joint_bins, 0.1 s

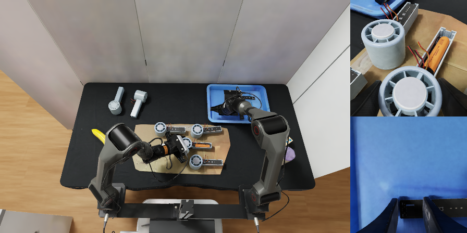R joints 13 121 -72 -13 28 25, 437 -221 21, 31 0 -95, -2 -100 0, 24. L joints -47 118 -30 16 -53 -1, 244 -18 49, 41 -75 -52, -87 -49 0, 59. Camera -110 30 1013, 46 1 -89, 2 -100 0

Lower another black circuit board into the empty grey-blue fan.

128 124 128 129 133 126 62 128 128 128 128 128 128 45
